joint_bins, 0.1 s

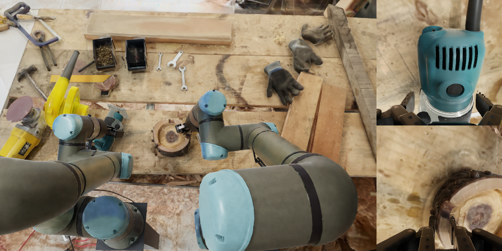R joints 96 -93 144 -153 -77 -12, 352 6 52, 17 26 -95, -37 91 18, 21. L joints 85 -94 158 -180 -95 13, 358 314 42, 43 -10 -90, 30 95 4, 88. Camera -109 -5 991, 46 1 -89, 2 -100 0

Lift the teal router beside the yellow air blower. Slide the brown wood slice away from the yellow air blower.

128 128 128 128 128 128 0 128 131 128 125 128 128 255
